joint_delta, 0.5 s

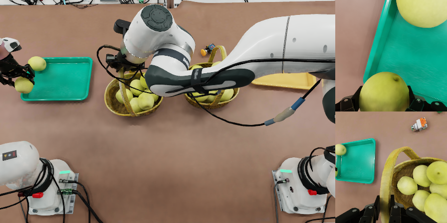R joints 41 31 26 -89 -17 145 72, 363 199 278, 19 44 -88, 5 -90 -44, 20. L joints 18 12 3 -133 5 131 -4, 408 700 76, -27 -3 -96, 35 -94 -7, 71. Camera -53 20 938, 35 1 -94, -1 -100 -1

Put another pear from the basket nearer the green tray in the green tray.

R499502500496500497497480 L500520503514500493509460
